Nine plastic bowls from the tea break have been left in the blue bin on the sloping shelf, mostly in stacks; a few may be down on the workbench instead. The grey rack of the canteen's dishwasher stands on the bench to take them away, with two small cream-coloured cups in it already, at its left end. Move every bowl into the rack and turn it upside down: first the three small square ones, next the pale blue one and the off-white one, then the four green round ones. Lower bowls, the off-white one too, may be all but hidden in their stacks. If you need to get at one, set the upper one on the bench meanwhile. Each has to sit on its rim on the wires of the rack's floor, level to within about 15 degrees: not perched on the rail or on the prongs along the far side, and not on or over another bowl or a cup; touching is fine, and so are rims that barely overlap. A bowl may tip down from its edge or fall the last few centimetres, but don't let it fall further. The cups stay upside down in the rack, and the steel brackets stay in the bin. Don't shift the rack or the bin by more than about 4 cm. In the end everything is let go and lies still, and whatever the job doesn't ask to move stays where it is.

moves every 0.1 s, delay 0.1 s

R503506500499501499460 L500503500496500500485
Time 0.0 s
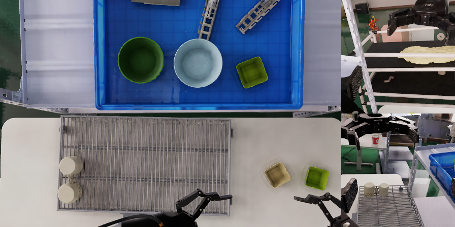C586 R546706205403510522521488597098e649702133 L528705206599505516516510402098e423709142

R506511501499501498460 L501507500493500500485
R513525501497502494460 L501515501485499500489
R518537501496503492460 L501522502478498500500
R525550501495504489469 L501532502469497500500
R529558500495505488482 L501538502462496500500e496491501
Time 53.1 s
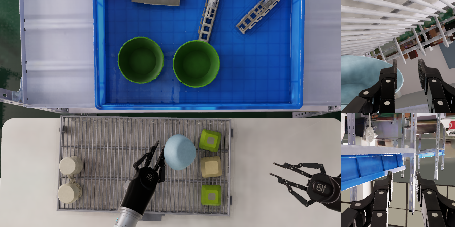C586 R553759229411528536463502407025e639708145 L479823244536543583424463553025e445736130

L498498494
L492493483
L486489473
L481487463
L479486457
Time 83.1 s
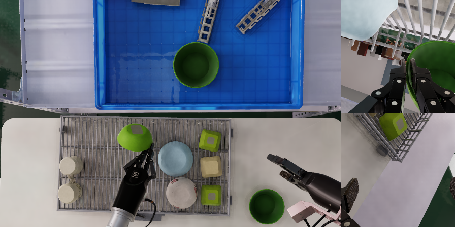C586 R559787231439570537450430551097e643702145 L470821245534544583407529522006e442735126

hold
hold
L499502499
hold
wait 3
L499502500500500500521
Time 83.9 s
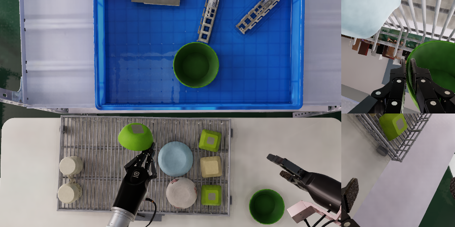C586 R559787231439570537450430551097e643702145 L471821245534544583407529523006e442735126

L500503501500500500521
L501502502500500500516
L501499502
L499498497
L497496494
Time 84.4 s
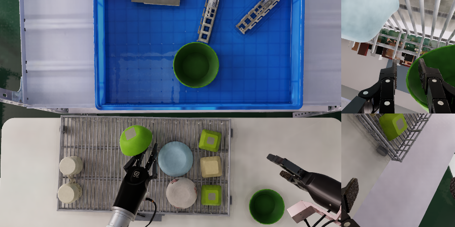C586 R559787231439570537450430551097e643702145 L471822245534544583407529523025e442735126

L492490482
L487485473
L482483459
L479481452
L481485456
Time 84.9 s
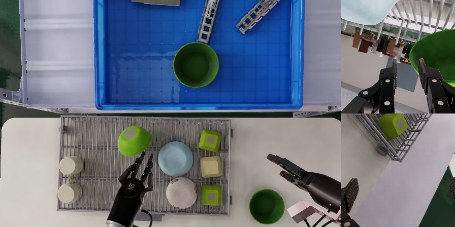C586 R559787231439570537450430551097e643702145 L467814235534543584407529523025e435730114

L486490463
L493485482503505505500
L499478496506509510500
L502464512513514519500
L506454519518520525500
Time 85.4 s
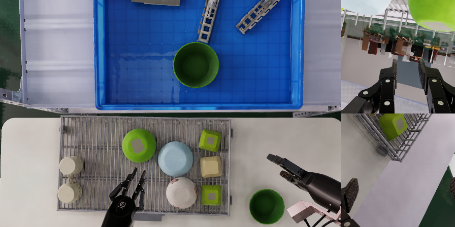C586 R559787231439570537450430551097e643702145 L463805225537542583407516533025e427722104

L509447524521523530500
L506441529524524534500
L507436530525523534500
L507434530526523535500
L509433530526520533500
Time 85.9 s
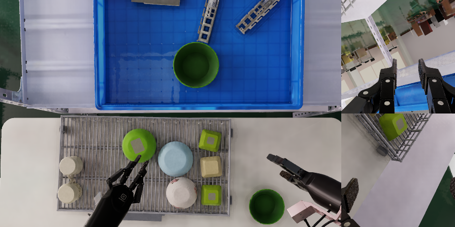C586 R559787231439570537450430551097e643702145 L469780235550534580439449560025e420715110

L508432531527518530500
L511433530526517528500
L511433531526515528500
L514434534529514530500
L517436536531514532500
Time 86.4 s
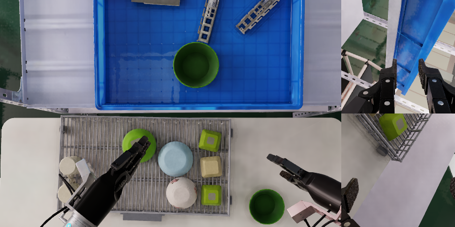C586 R559787231439570537450430551097e643702145 L474751249559527576497406535025e416707121

L518446542531513535500
L519453547532512537500
L517467555531510538500
L515479560529508539500
L518492561526507538500
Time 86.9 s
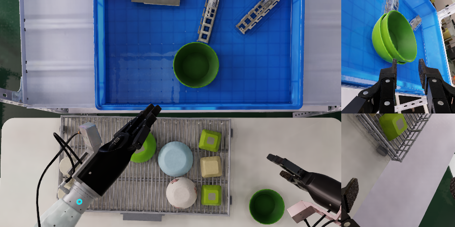C586 R559787231439570537450430551097e643702145 L481736271558526577563425478025e420706139

L520498561524506537500
L520505549517504528500
L521507538512503519500
L514507523506502509500
L511506513
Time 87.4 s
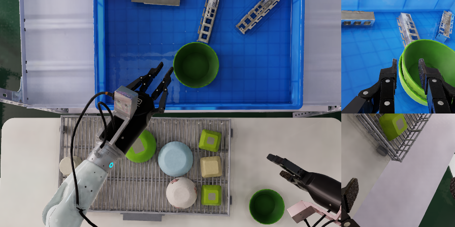C586 R559787231439570537450430551097e643702145 L488739294550529582587478455025e433709157

L505502506
L503499503
L501498501
L500498501
L500498500
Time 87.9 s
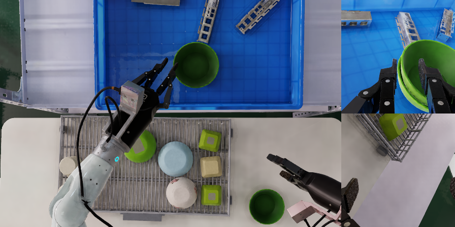C586 R559787231439570537450430551097e643702145 L490741297550528582586479454025e437709160

L500498500
L500498500
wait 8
L502504504
L504507508
L509513513
L512515517
L511512513
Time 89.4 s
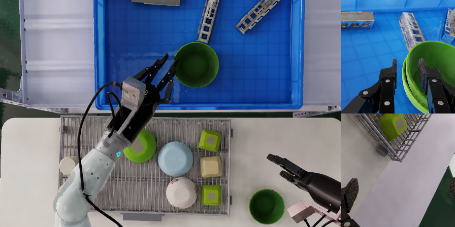C586 R559787231439570537450430551097e643702145 L491744301550528582587480454025e440710163

L510507509
L506504504500500500475
L505502502500500500475
L503502500500500500485
L502504499499500500495
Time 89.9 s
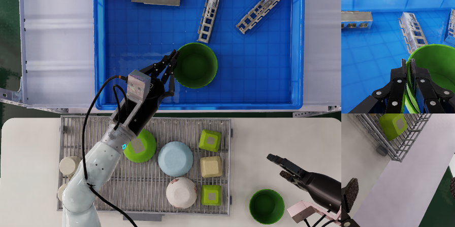C586 R559787231439570537450430551097e643702145 L493745304550528582587479455005e445709167

L502504499499500500495
L502503499
L501503499
L501503499
L501503499
L501503499
L501502499
L501502499
L501502499
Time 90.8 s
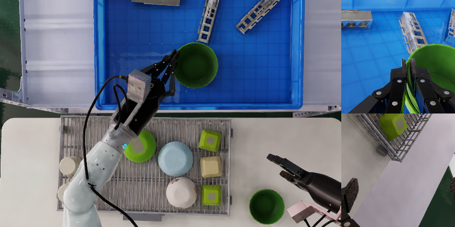C586 R559787231439570537450430551097e643702145 L493746304550528582587479455005e445709167

L501502499
L500502499
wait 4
L500496499
L500490499
L497476498
L494462498
L485453490499496490496
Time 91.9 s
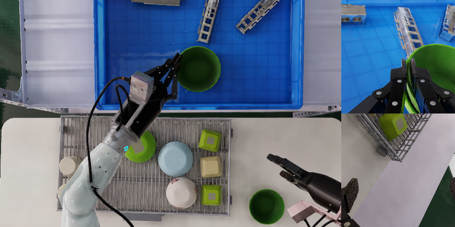C586 R559787231439570537450430551097e643702145 L495744301550531581586477455005e441708165

L478454481495493480496
L469467463488490473496
L465475450482489468496
L462485442480490469496
L460493440478490471496
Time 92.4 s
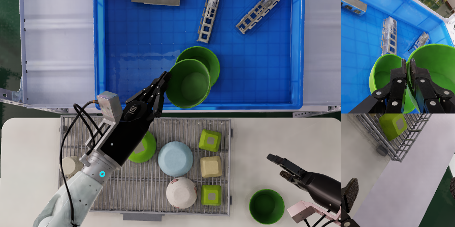C586 R559787231439570537450430551097e643702145 L487729284553527581569432478005e424702149

L461502440476490473496
L463506440475490475496
L463509440473489475496
L464511440472488474496
L466509448474487473496
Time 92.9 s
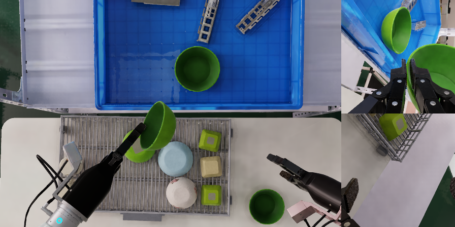C586 R559787231439570537450430551097e643702145 L472732253556537574524407528005e409688125

L468509454475487472495
L474513469481486470496
L480516481486485469495
L490532484487483464496
L496541486489481462496
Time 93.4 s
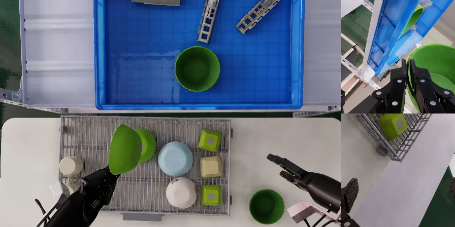C586 R559787231439570537450430551097e643702145 L462735237559530575465425557005e407679115

L502551484488478461496
L502552484488476461496
L502551484489476461496
L498548488490474463496
L492545495491472465496
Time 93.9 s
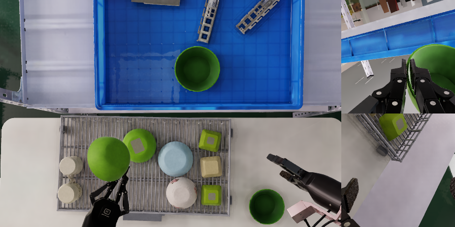C586 R559787231439570537450430551097e643702145 L459758230538513591411478540005e415704105

L490544498492472466496
L484547508493471470496
L479548516494471472496
L477546527495474478496e557548510
L473547535494477485496
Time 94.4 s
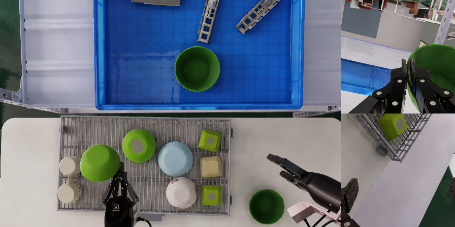C586 R559787231439570537450430551097e643702145 L449784233497519598404528492005e438730095

L473544542493481491496
L475542544493484494496
L478539542493488496496
L479537539492491499496
L485530527495494499496
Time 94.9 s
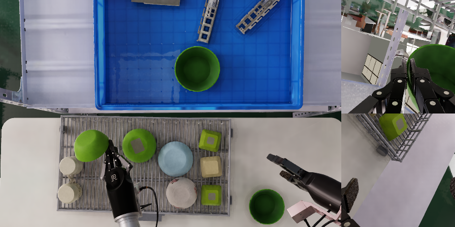C586 R559787231439570537450430551097e643702145 L436810249472536589413530461005e459744111

L493523517499497499496
L497519509
L495515506
L496507506
L496503506
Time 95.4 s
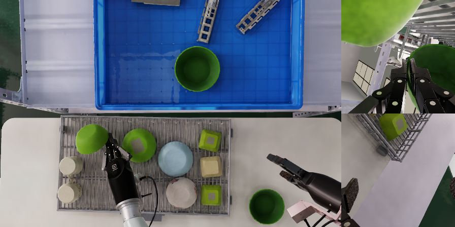C586 R559787231439570537450430551097e643702145 L434823253470539587415529457005e464744127

L497498506
L497497504
L498496504
L497497504
L498497504
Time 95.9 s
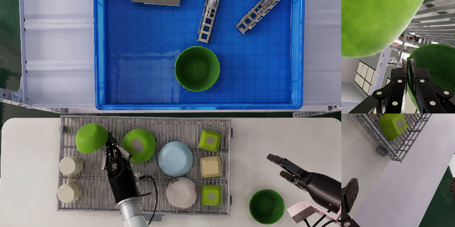C586 R559787231439570537450430551097e643702145 L433824254470539587414528457005e465744129

L498497504
L498498502
L498499501
hold
hold
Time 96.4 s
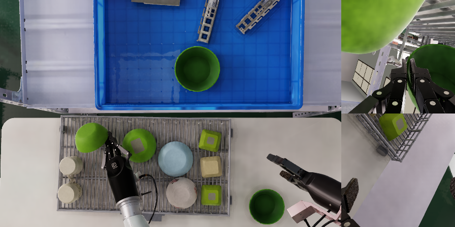C586 R559787231439570537450430551097e643702145 L433823255469538587415529457005e465744130

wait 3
L500502500500500500522
L500505499500500500522
L501506498499500501517
L503506498498501501505
L504503497
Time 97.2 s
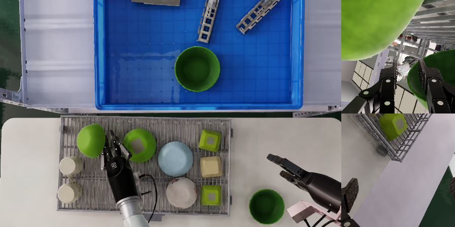C586 R559787231439570537450430551097e643702145 L433824254469539587415529457025e466744131

L503500495
L504497484
L507495476
L513493464
L516492456
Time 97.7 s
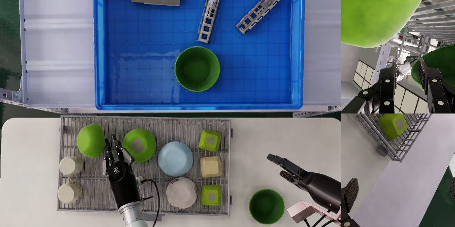C586 R559787231439570537450430551097e643702145 L435821249469538587414528457025e464745122

L515494459e493498457
L514496466e492496469
L516485487502506501500
L519476501504510503500
L530468509503518511500
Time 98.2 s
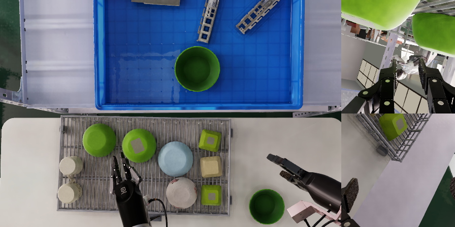C586 R559787231439570537450430551097e643702145 L444813237475536590412529463025e458743105

L542462512503525517500
L546469505503529525500
L543478498502531532500
L539491492502530536500
L536495489504529538500
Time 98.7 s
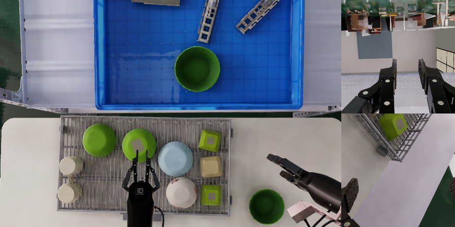C586 R559787231439570537450430551097e643702145 L467800239506527596401491509025e445737104

L536502487506529538500
L535504487507529537500
L536506487509529537500
L539505487511529535500
L542507485512530533500
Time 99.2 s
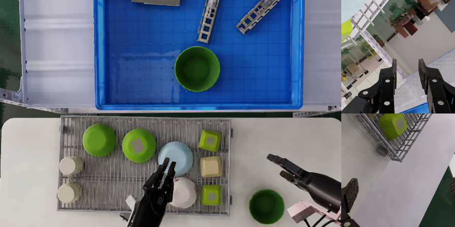C586 R559787231439570537450430551097e643702145 L490801230539528588445430546025e435731112

L543506485513530532500
L544505486515530531500
L547505486516531529500
L549503486518532528500
L548501488520532528500
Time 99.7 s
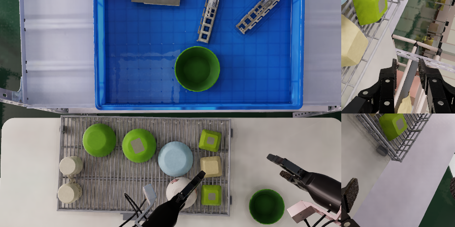C586 R559787231439570537450430551097e643702145 L514807219566537566519408533025e431726124

L548501488523532527500
L548502488526532526500
L547507488528532524500
L549509487529533523500
L544518486529533521500
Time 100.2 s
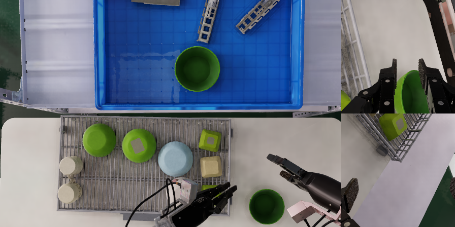C586 R559787231439570537450430551097e643702145 L537812210577548542562429466025e434724138

L542521486529533519500
L534526487523527515500
L529526488517523512500
L519521493509513507500
L515511499503505502500e518510502
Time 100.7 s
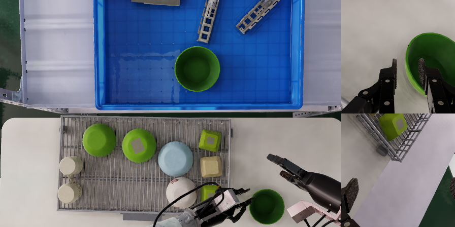C586 R559787231439570537450430551097e643702145 L552824203579556525547471417025e445727150

L507506500
L504504496
L501503496
L500503497
L500502498
